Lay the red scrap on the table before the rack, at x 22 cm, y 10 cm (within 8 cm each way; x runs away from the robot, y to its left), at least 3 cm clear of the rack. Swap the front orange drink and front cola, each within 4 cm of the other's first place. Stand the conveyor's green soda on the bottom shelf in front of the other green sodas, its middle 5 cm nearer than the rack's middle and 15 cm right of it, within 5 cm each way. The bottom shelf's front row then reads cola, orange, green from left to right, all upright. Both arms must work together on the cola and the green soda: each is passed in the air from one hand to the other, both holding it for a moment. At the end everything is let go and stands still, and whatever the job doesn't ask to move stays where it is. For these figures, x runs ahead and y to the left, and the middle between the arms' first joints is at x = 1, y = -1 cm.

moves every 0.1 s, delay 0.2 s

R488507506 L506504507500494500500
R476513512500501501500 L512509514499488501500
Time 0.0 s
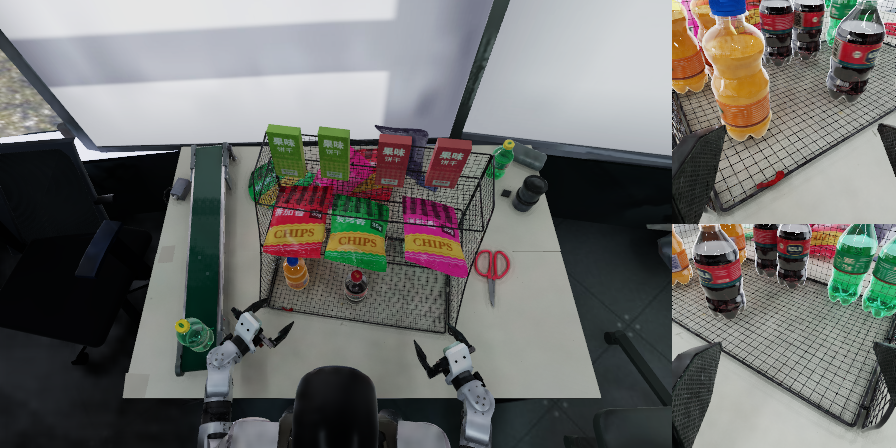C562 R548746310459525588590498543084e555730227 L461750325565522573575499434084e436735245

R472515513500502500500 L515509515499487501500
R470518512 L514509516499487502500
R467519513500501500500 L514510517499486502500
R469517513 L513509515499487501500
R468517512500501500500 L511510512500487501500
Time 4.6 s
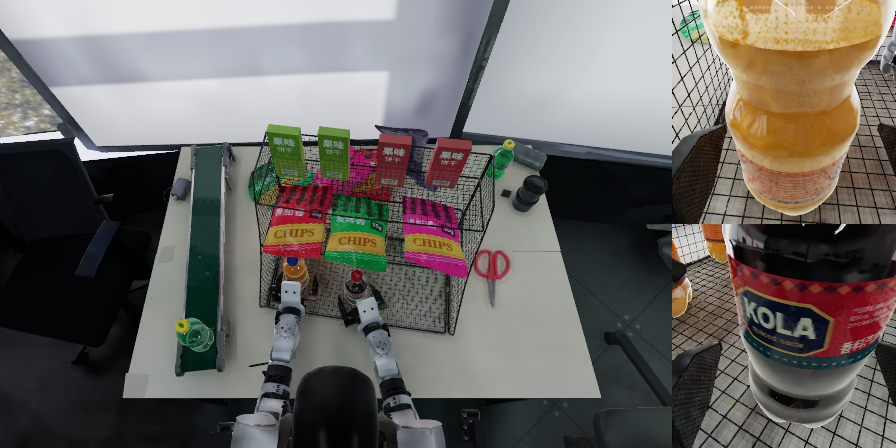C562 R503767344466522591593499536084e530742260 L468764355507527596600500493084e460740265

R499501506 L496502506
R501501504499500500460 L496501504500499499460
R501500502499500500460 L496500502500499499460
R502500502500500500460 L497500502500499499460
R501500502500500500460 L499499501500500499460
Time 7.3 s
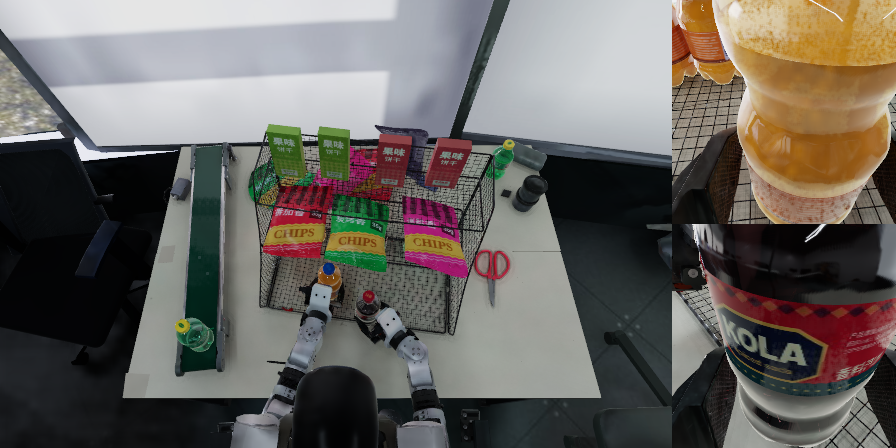C562 R510764329434526571573501568061e545741253 L490763350523530593597501476061e464741263

R506492492503493502490 L523493496503505499490
R507492491502492502490 L524492496503505499490
R507492494502494502490e508497500 L520493497503504498490e502499502
R508492490502491502490 L520494498504504498490
R508492492503493502490e508497500 L515495499503503498490e501499504
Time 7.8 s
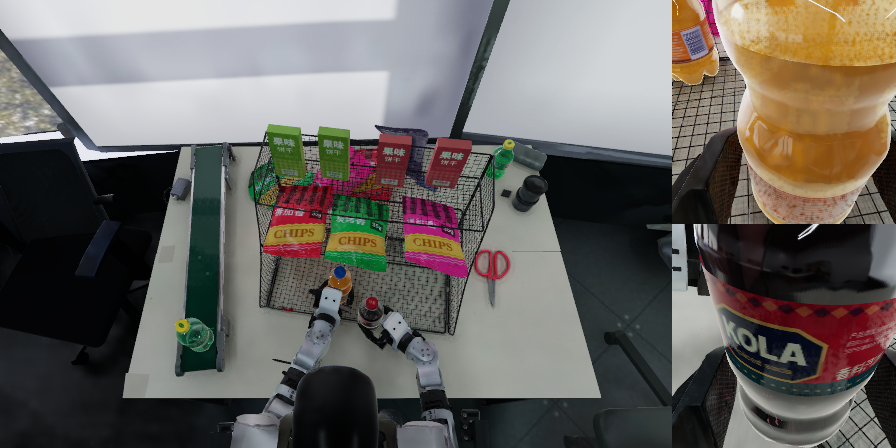C562 R511763325426525563565501576061e548740253 L497763348528531591595501470061e464741264

R507492496503496502490e506498500 L513494499503503498490e499499503
R507491491503493503490 L517495498503503498490
R511492485502487502490 L517499498503503498490
R511492489503490501490e510495502 L515498498503503498490e504499503
R509491491503492502490 L511499499503502498490
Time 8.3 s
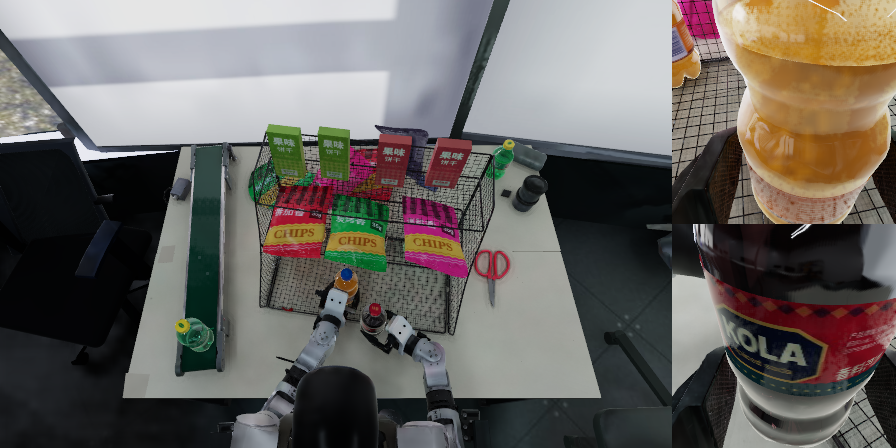C562 R513763320419525552554501584061e551739253 L502764347532530590594501467061e463740265

R509491490503492502490 L510501499
R509492494502494502490e506497502 L508501499e501499504
R507493499502498502490 L506501498
R506493498503497502490 L504501498
R507493496503496501490 L504500498
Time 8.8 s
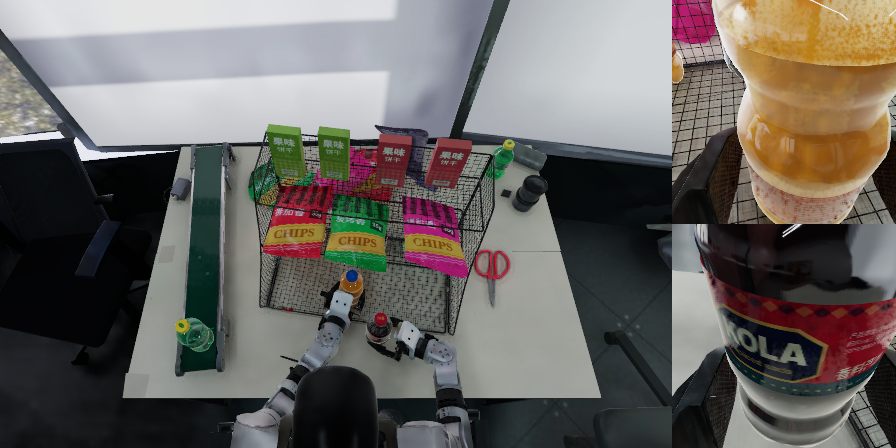C562 R515762314412524540542502591061e554737254 L505765347533527590594501465061e465740266

R509493495503495501490 L503501498
R509493496502495502490 L503500498
R508493496502495502490 L502500499
R509493496502496501490
R508493496503497501490
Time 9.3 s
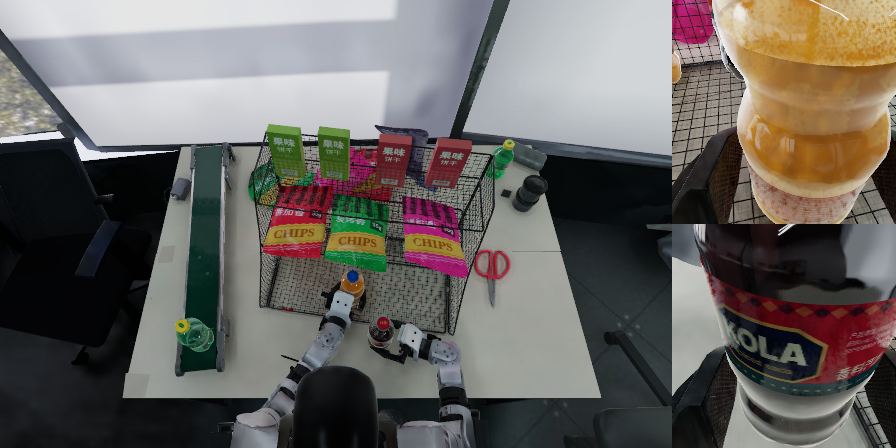C562 R517762311408524532534502594061e555736255 L505765347534527590594501465061e464740267

R507494500503499501490
R505494502
R505494504
R505494504502502501490
R505494504
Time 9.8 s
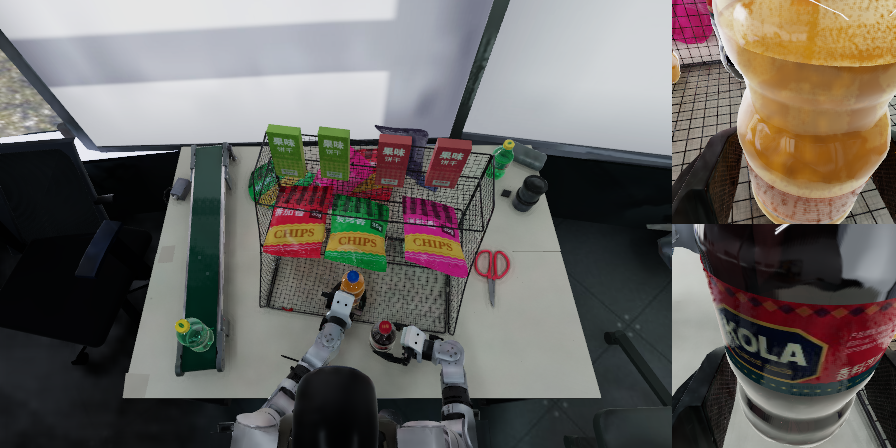C562 R518761309407524528529502596061e556736255 L505765347534527590594501465061e464740267

R505494504
R503495503
R502497501
hold
hold
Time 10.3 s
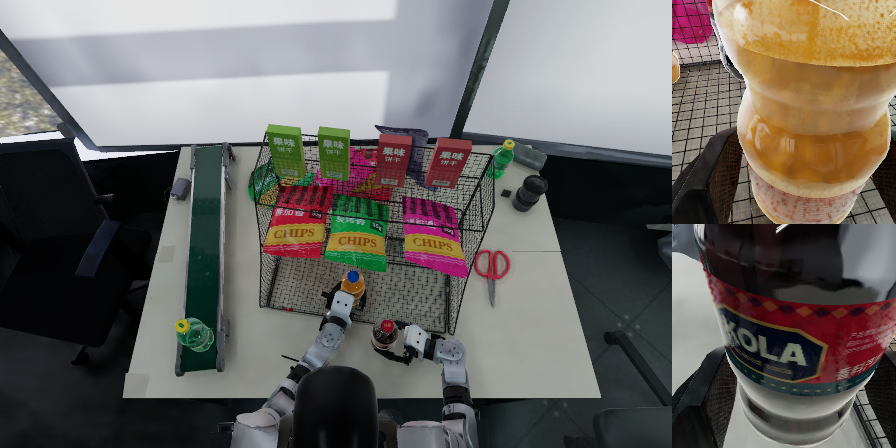C562 R518760310407522529530500595061e556735255 L505765347534527590594501465061e464740267

hold
hold
L500500500500500500519
L500500500500500500519
L500500500500500500517
hold
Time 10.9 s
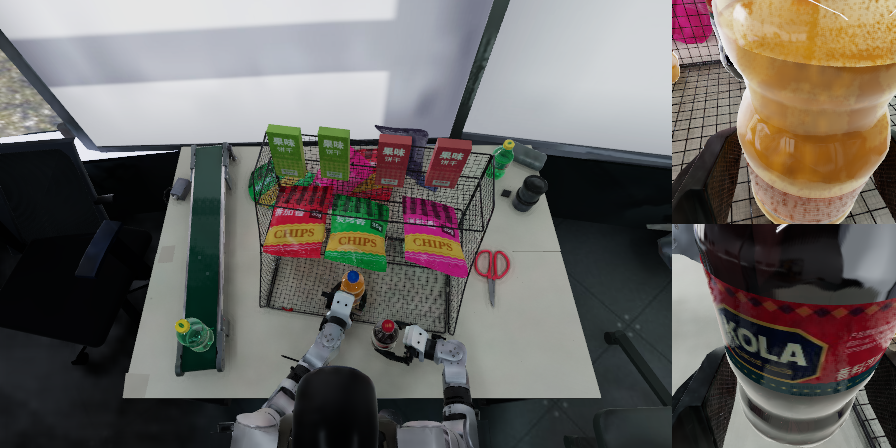C562 R519760310407522529530500595061e556735255 L506765347534527590594500465069e464740266

hold
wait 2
L493501486500499501500
L487501473499498501500
L489497474
L489493479500496502495
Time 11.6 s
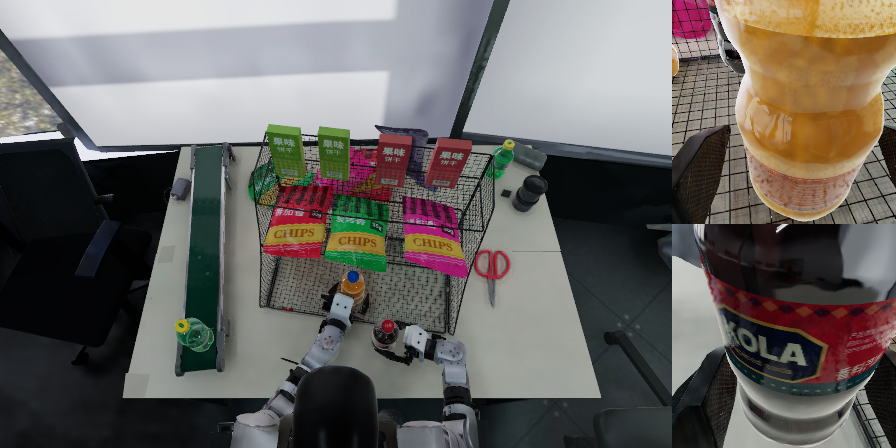C562 R519760310407522529530500595061e556735255 L504766343533528590594500465079e463740264

L485495480498493503495
L478499483495488504486
L476499490494485504488
Re499500501 L484499496496489503483e502500494
L483501498494487503488
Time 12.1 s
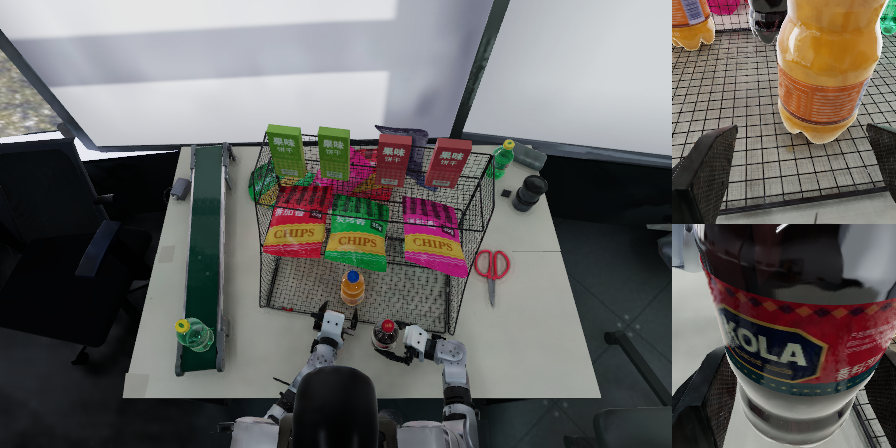C562 R519760310407522529530500595061e556735255 L497766334523533591597501475068e459742253

Re499500501 L487502499496491502493e501500500
L484503498493487501500
Re499500501 L487503498495491501489e500500501
Re499500501 L493501499497495501489e497500503
L488503498495492501493
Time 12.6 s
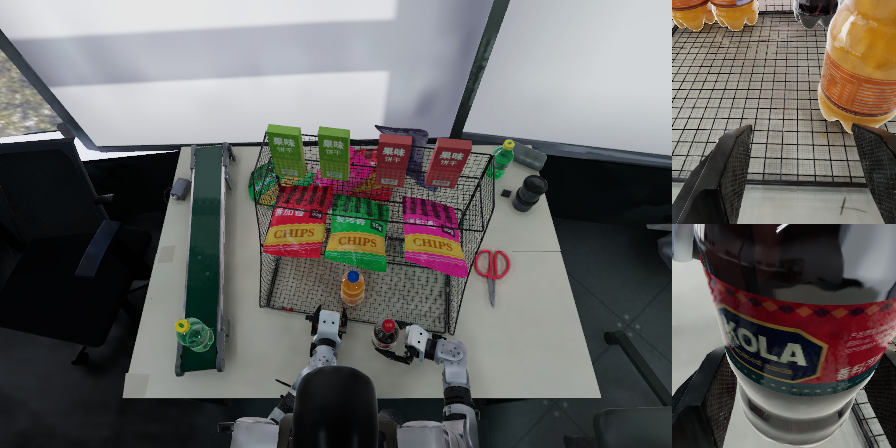C562 R519759310407522530531500595061e556735255 L491766333507540591600503491052e461743252

Re500500501 L492502498496493500500e500500503
Re500500501 L495501498497495500500e498500503
L488503499496491501500
Re500500501 L491502498496492501494e501500503
Re500500501 L494502499497495500494e498500504
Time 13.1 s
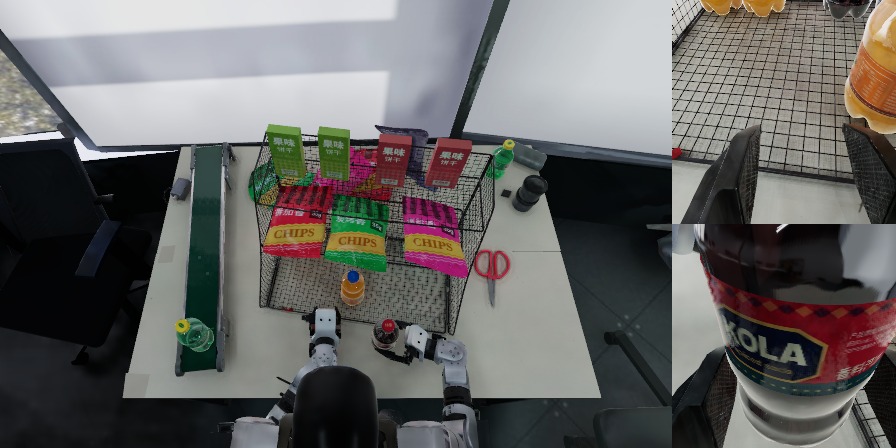C562 R519760310407522530531500595061e556735255 L486766333497545589600504501044e461742253

L489502499496491501500
Re500500501 L492502499496492500500e501500504
L488503498494488500500
Re500500501 L488504498496491501500e501500504
Re500500501 L493503498497494500500e499500503
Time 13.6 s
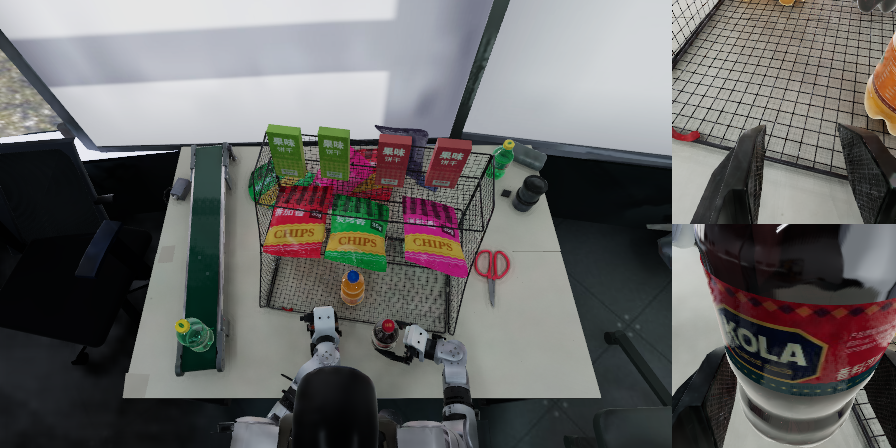C562 R519760310407522530531500595061e556735255 L483767332487549586599505513038e462742255

L490504498496491500500
Re500500501 L493504499497492500500e502499505
Re500500501 L495504499497495500500e499499505
L489505498496491500500
Re500500501 L492504498496492500495e502499505
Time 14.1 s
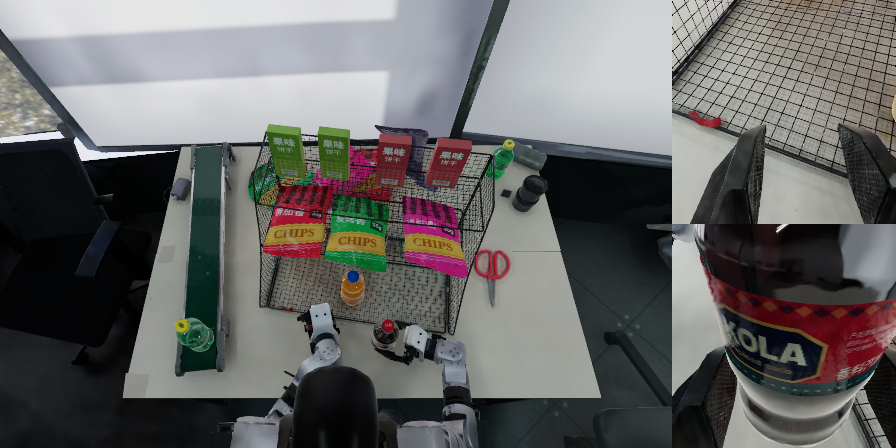C562 R519760310407522530530500595061e556735255 L480767332477553582597505524038e463742257

Re500500501 L495503498497494500495e500499505
L490504499497490500500
Re500500501 L492504498497492500500e501499505
L489505498495487499500
Re500500501 L490503498496490500500e502499506
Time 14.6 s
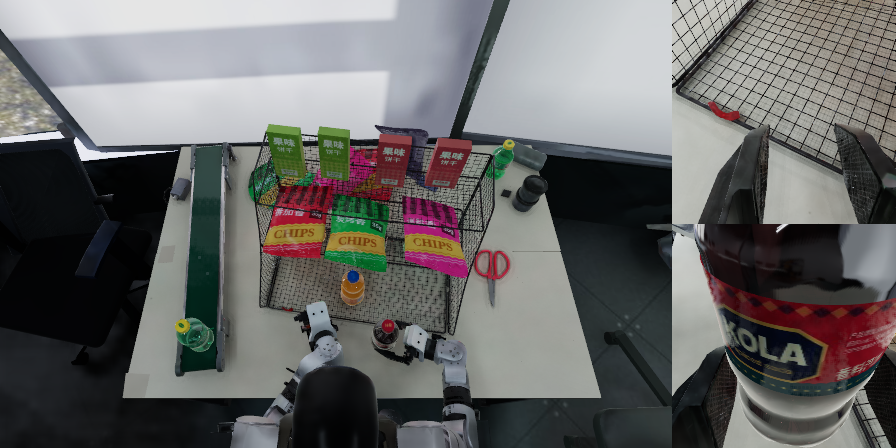C562 R519760310407522530530500595061e556735255 L477768332469556577594506534034e463742259

Re500500501 L494503498497493499500e499499506
L490504498497490499500
Re500500501 L492504498497492499500e500499506
Re500500501 L495504499498495500500e499499505
L490504499496491500500
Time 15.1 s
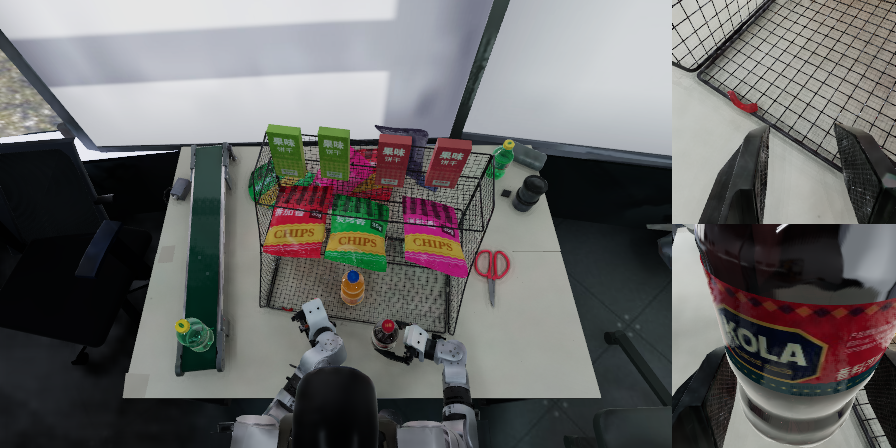C562 R519760310407522530530500595061e556735255 L474769331460560569589506546034e464741261

Re500500501 L493503499497492500495e501498507
Re500500501 L495503498497494499495e498498506
L491504498497492499500
Re500500501 L494503498498493499500e501499504
L492503498497490499500
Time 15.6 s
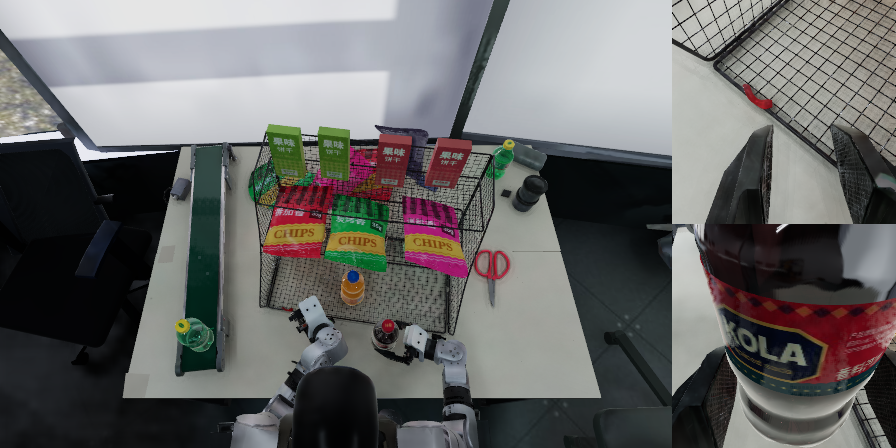C562 R519760310407522530530500595061e556735255 L471770331454563563584507554030e464741264

Re500500501 L493502499498493500500e500498505
L492503499497492499500
L493503498498494499500
Re500500501 L496502499498496500500e499499503
L494501499498494499500
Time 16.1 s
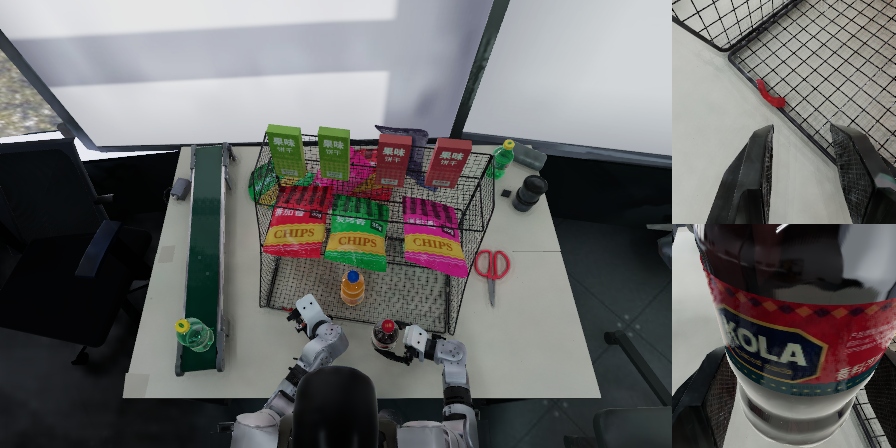C562 R519760310407522529530500595061e556735255 L469770330449565556578507562030e464740266

L492502499497492499500
Re500500501 L493503498498493499500e500498505
L493503499498492499500
L492503499498491499500
L494502499498493499500
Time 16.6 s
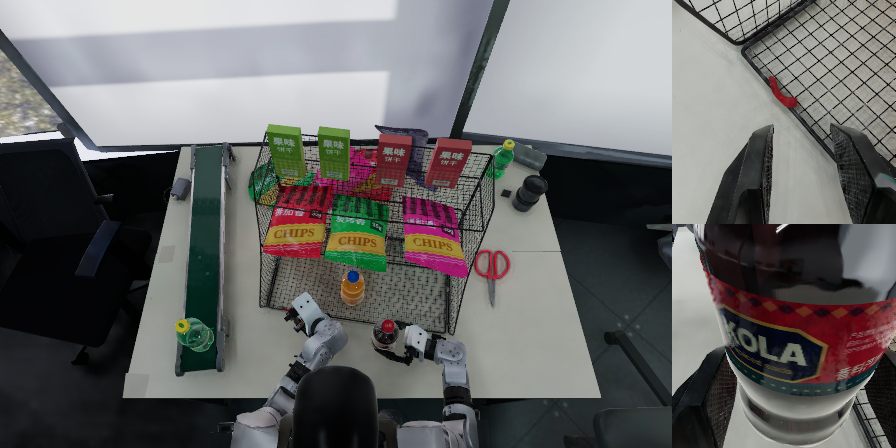C562 R519760310407523529530500595061e556735255 L466771330446568550572507569030e465739268

L495502499498496500500
L497500499
L498500500
hold
hold
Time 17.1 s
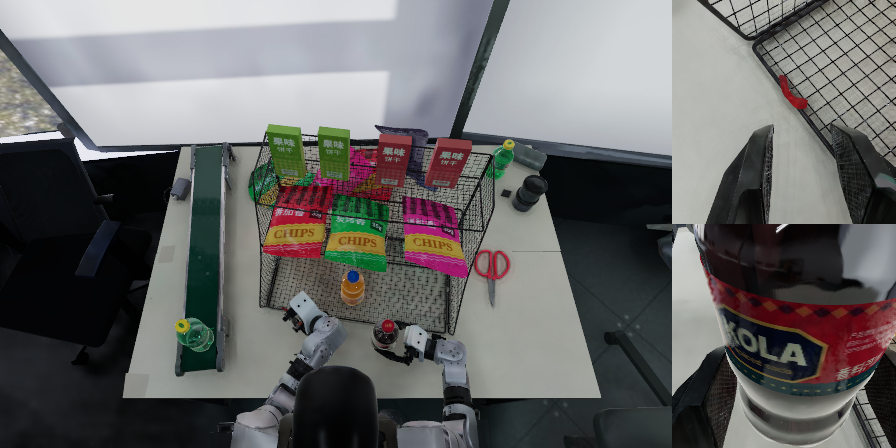C562 R519760310407522529530500595061e556735255 L465772329444569545568507573030e465739269

hold
hold
hold
hold
L492504505
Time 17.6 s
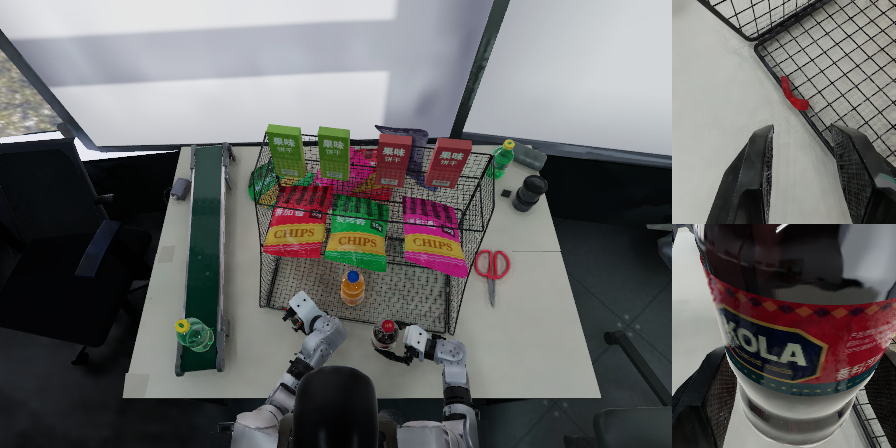C562 R519760310407522529530500595061e556735255 L465772330443569545568508573030e465739269

L485507510
L481511514
L479512514
L486511509
L493510504e504500499
L497508501e507501497
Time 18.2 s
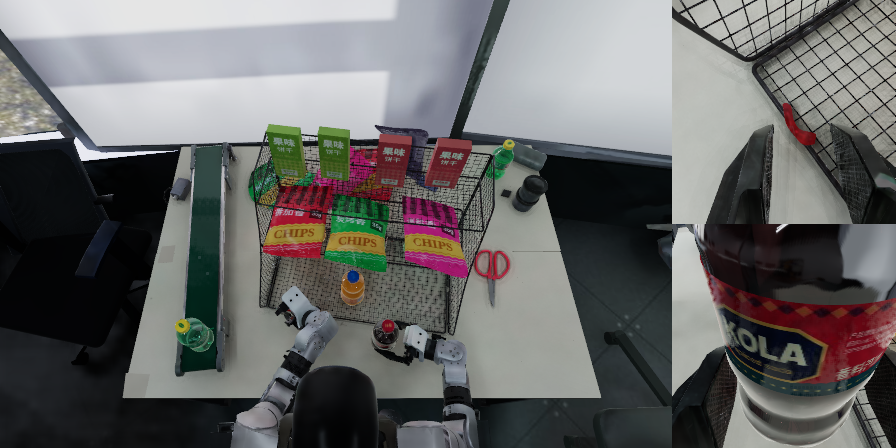C562 R519760310407522529530500595061e556735255 L459775334443569545568508573030e463738271

L497507500
L497508500
L497508499
L498506499
L499506498
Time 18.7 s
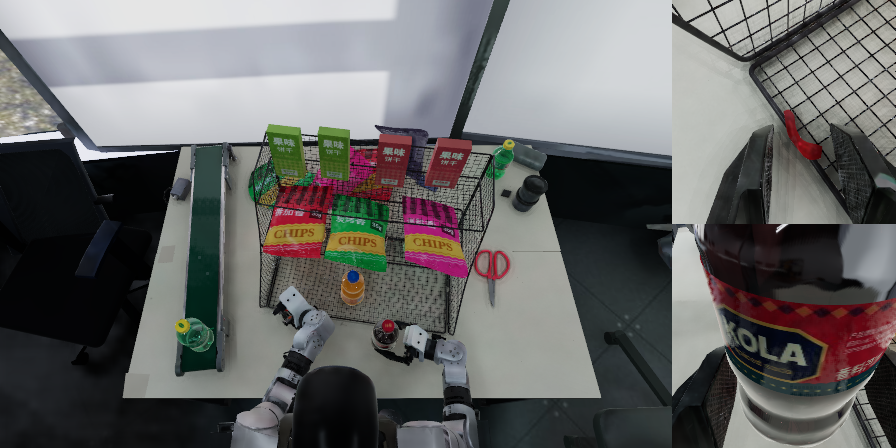C562 R519760310407522529530500595061e556735255 L458778335443569545567507574030e464738271

L500506497498500500495
L500506496498500500495
L499506496498501500495
L500505497499501499495
L500505497499501499495
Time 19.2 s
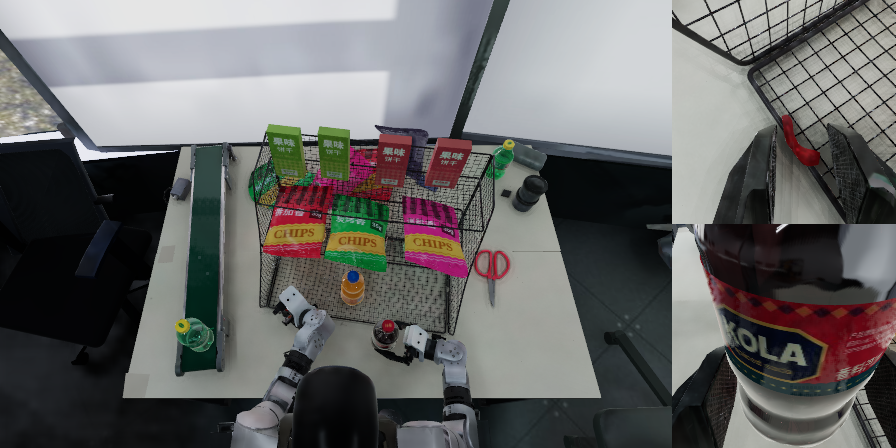C562 R519760310407522529530500595061e556735255 L457778335442568545567507574026e465737272

L501505497499501499495
L501505498499502499495
L501506498499502499495
L502505498499502499495
L502506498499502499495
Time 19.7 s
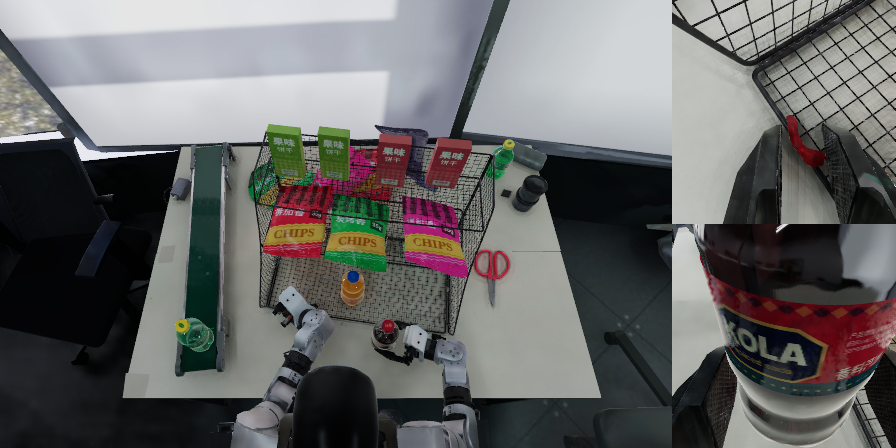C562 R519760310407522529530500595061e556735255 L457778335442568544566508575020e465738272

L502506498499502499495
L502506498499502499495
L501506496498501499495
L501505496498501500495
L501505496498500500495
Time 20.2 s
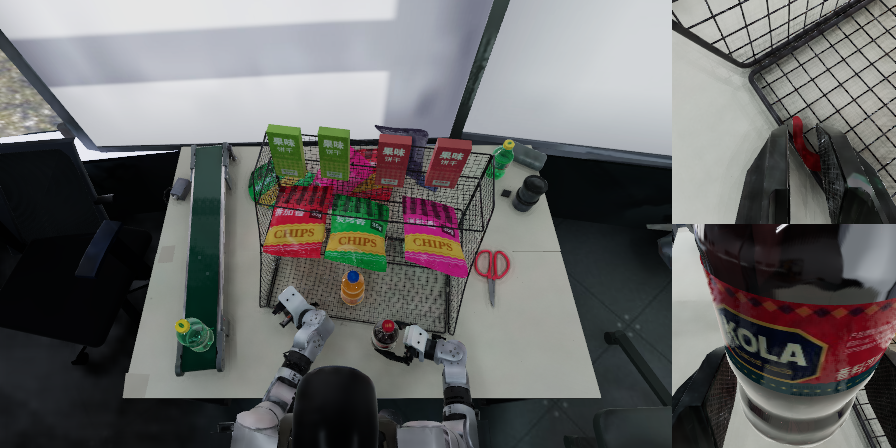C562 R519760310407522529530500595061e556735255 L457778336443568546567506574012e465738272

L501505497498501500495
L502505497498501499495
L502505497
L502505497
L502505498
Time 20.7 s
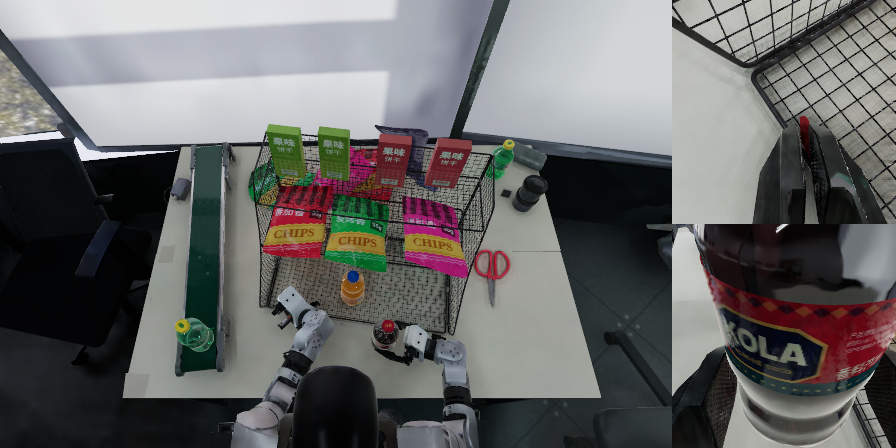C562 R519760310407522529530500595061e556735255 L457778335442568545566507575004e464738271

L502500498499501499508
L502495497
L504489492499505499500
L504484487499508500500
L509477481501515500500
L513472476502520500500e490510465
L512479484502516499500e496507474
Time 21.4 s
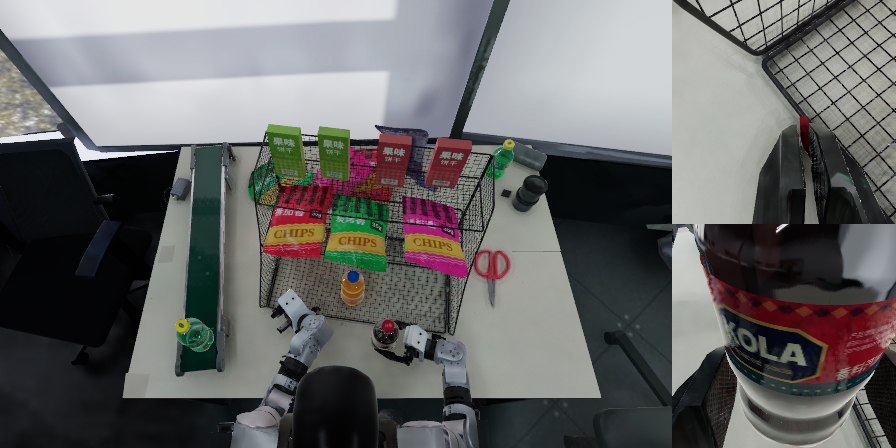C562 R519760310407522529530500595061e556735255 L458776331446570546571509570004e463739267

L507484496503508500500
L500491503503502501500
L499496501
L499497501
L499498500
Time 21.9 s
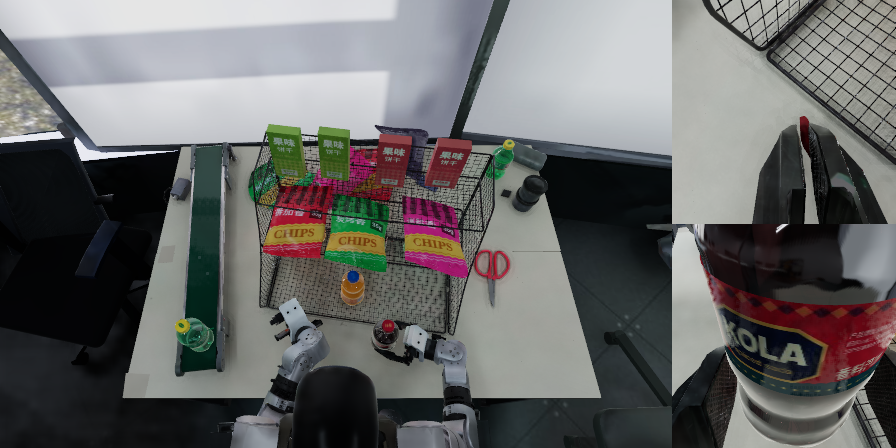C562 R519760310407522529530500595061e556735255 L461771326454570555581508557004e460742260

L499498500
hold
hold
hold
hold
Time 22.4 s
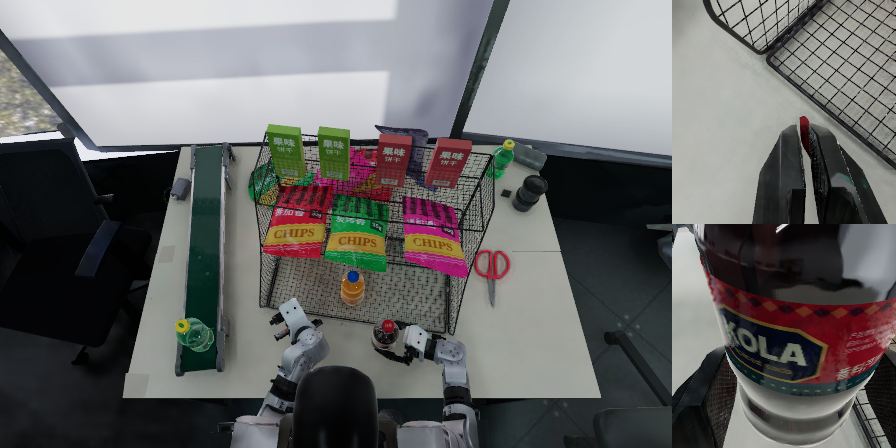C562 R519760310407522529530500595061e556735255 L460770326454569556581508557004e459742259

L502502494500507500500
L503503488500514500500
L507503485500520499500
L511502485500522498500
L512503485500523498500
L511503484500523498500
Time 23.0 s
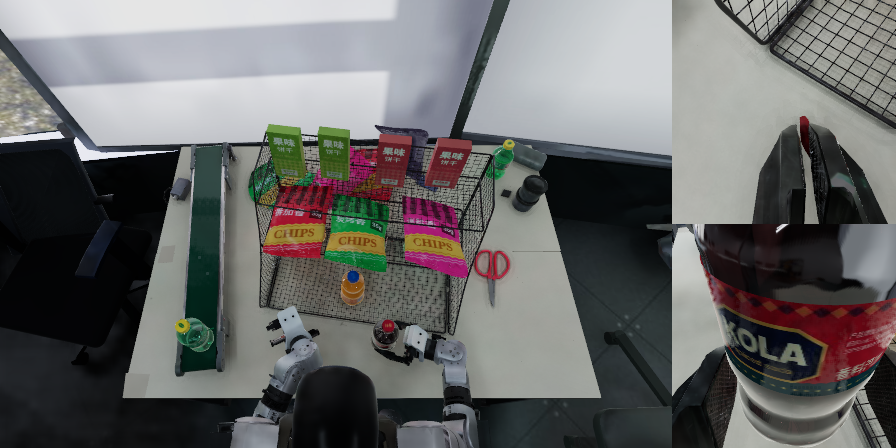C562 R519760310407522529530500595061e556735255 L460771322462569562589509545004e454742254

L511503483500522498500
L510503483500522498500
L509504483499522498500
L508504483500521498500
L507503483500520498500e480486485
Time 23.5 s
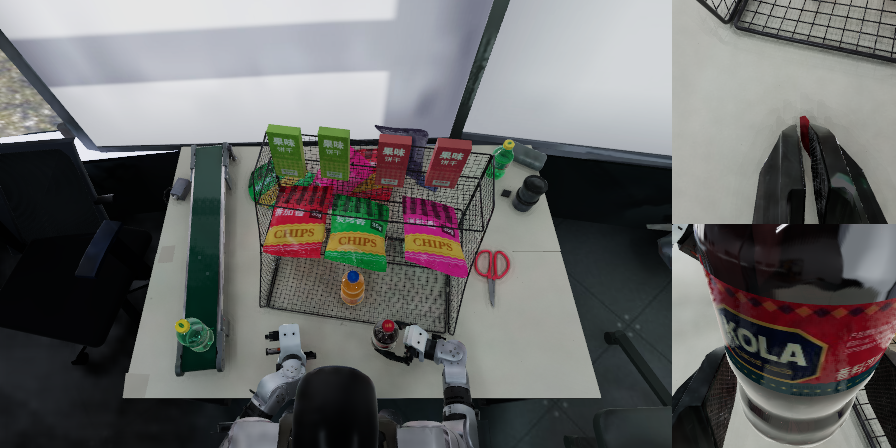C562 R519760310407522529530500595061e556735255 L463773314485570570599508513004e442738246

L506502484501519499500
L504500491501513500500
L502501493501511500500
L503503492500510499500
L500504492500508500500
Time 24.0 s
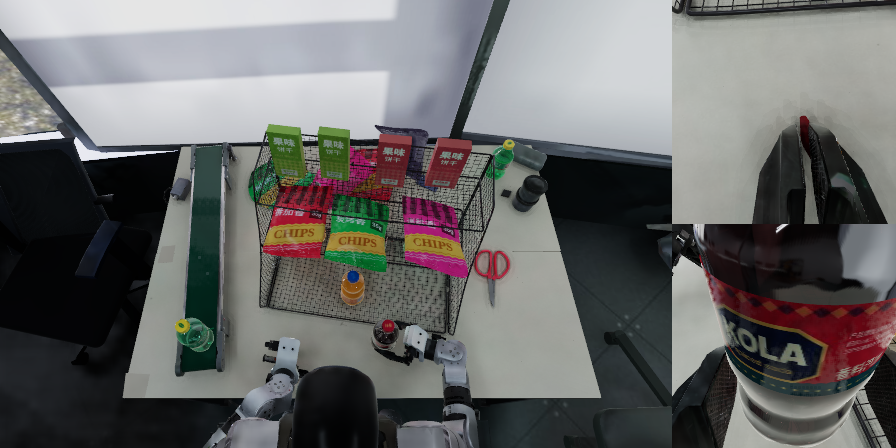C562 R519760310407522529530500595061e556735255 L466775308506570571599507485004e434732241

L500505496500505500500
L498507498
L496507498
L496507499
L496509499
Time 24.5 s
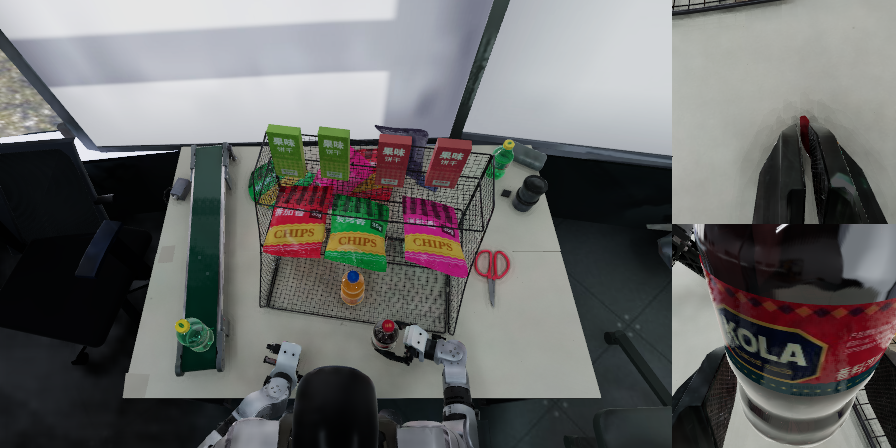C562 R519760310407522529530500595061e556735255 L468776305514570571597506475004e431730240

L496508499
L496505499
L496503499
L496503499500499500522
L496503499499499500522
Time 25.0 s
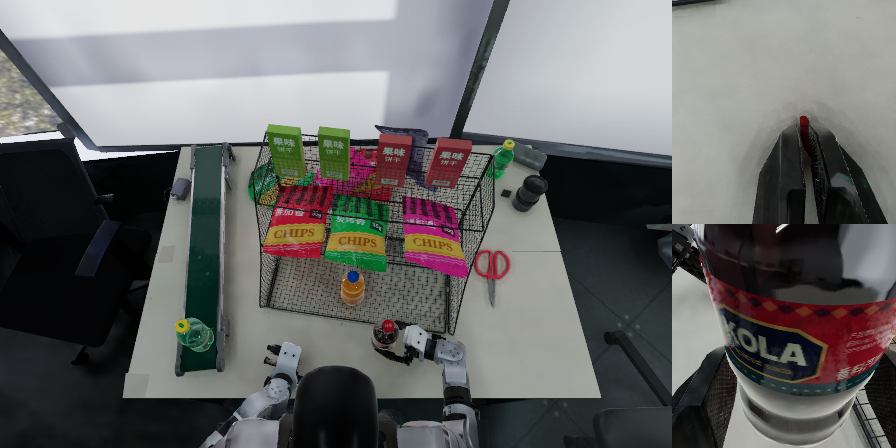C562 R519760310407522529530500595061e556735255 L468778305514570571597507475004e432731240

L496502499499499500514
L497501500
L497501500
L498501500
hold
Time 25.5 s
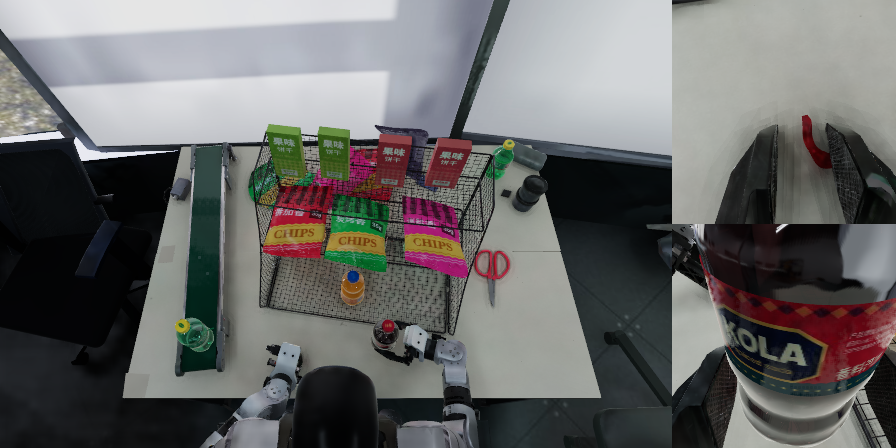C562 R519760310407522529530500595061e556735255 L467778305513570571597507475025e432731239

hold
hold
hold
hold
R496498500500499500490 L501488500501502500512
R493496500500497500490 L503476500502503500512
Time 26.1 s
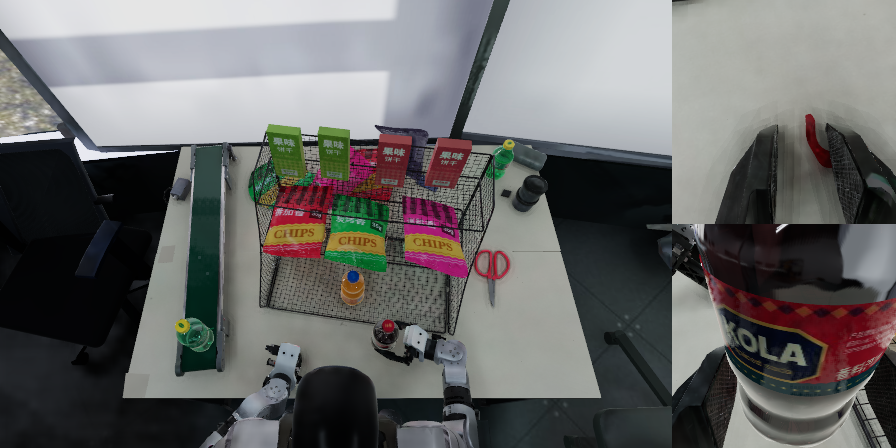C562 R519760310407522529530500595061e556735255 L467778305513570570597506475025e431730239

R489494500500496500490 L509467501505507498514
R489494500500496500490 L514467502506510497508
R489494500500497500490 L517471502508514496511
R489494500500497500490 L521474501509517495507
R488494500500496500490 L522473502511518494510
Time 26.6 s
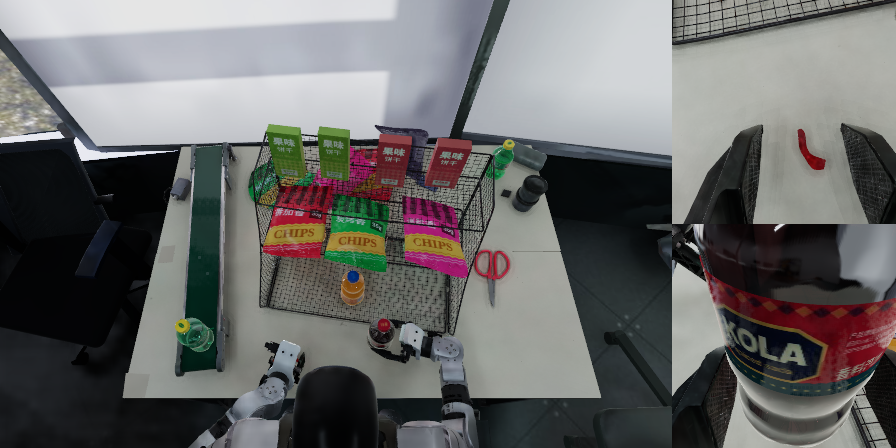C562 R516758310406522526527500596061e556735256 L469769305520567572594507467043e428727240

R488494500500496500490e504497505 L522473502511518493507
R488494500499496499490e504496505 L523474501510519492510
R488493499499496500490 L523474502510519492507
R487492500500497501490 L522473503510519492510
R488492500500497501490 L521473503509518491507
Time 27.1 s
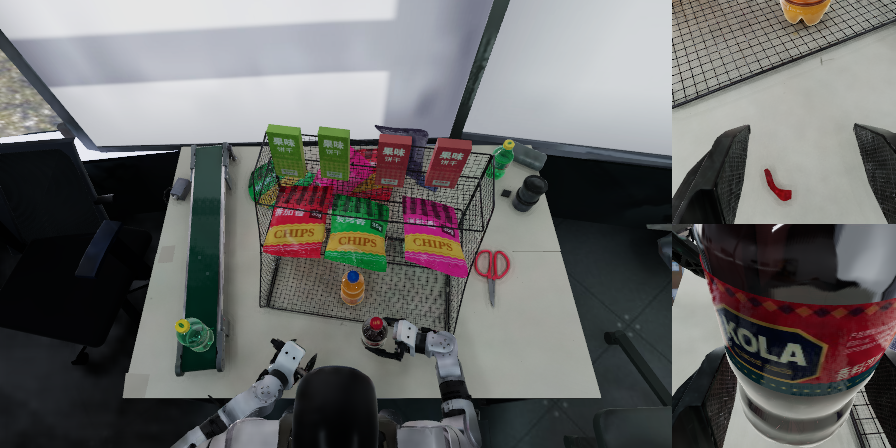C562 R512755310405523521522500598061e557735257 L477760305545555570583504444058e423722242

R488492500500497501490 L519474503509518491510
R488492500500497501490 L519475503508518491507
R488492500500497501490 L517476503507517491510
R489493500500497501490 L515479502506515492507
R491494501 L512483501504512493500
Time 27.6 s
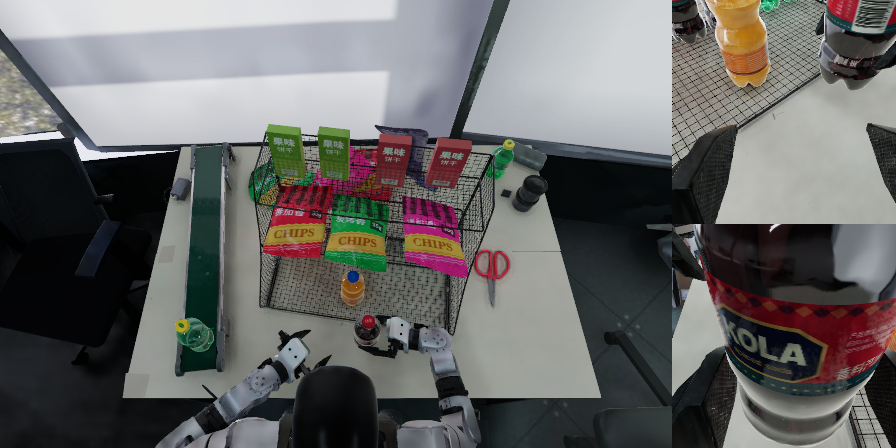C562 R507753310404523517517500598061e557734258 L487749305570541559564501423073e421720246

R494496501 L507489502503507496500
R494496501500499501490 L505490502503506496507
R494496500 L505490502502505496507
R494496500500498501490 L506489503503506496500
R495496500 L506489503502505496500
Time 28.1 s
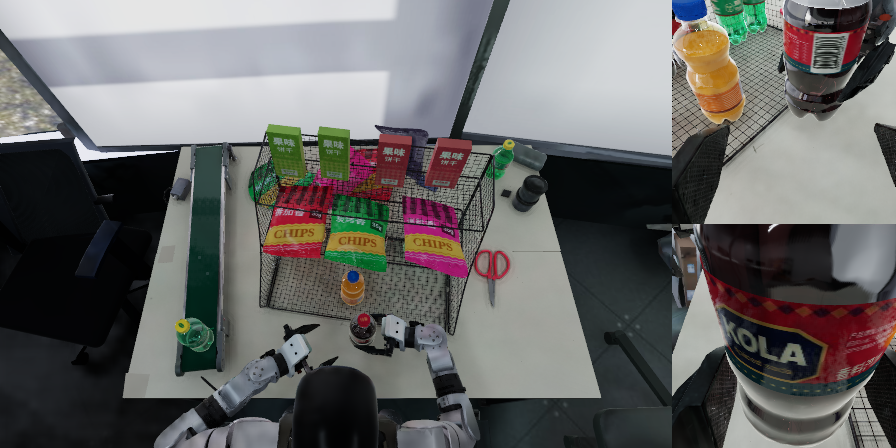C562 R505751310404523515515501599061e556734260 L491744305581533549552500414081e421720249

R495496501 L506490503502505496500
R495496501 L506490502502505496500
R495496500 L505492502502504497500
R496496500 L503495502501502498500
R497497500 L502496502
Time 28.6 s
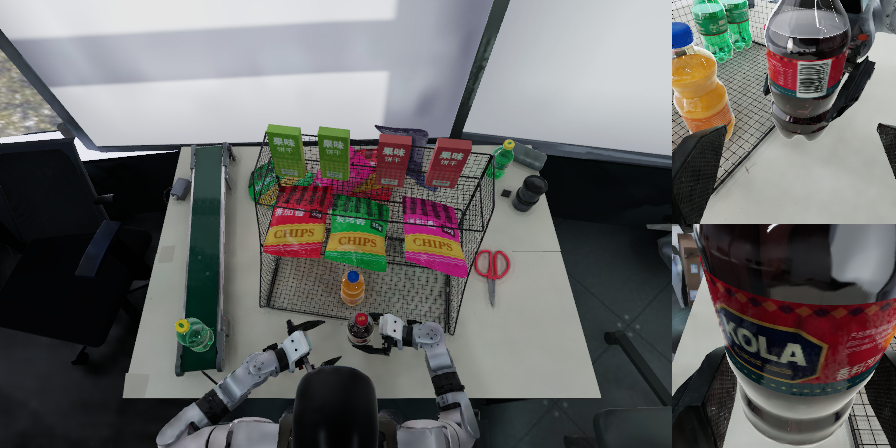C562 R504751310404523513514501599061e556734260 L494741305586528542544500410083e422720251

R497498500 L501497502
R498498500 L501497501
R498498500 L501497501
R499499501 L500498501
R499499501 L500498501
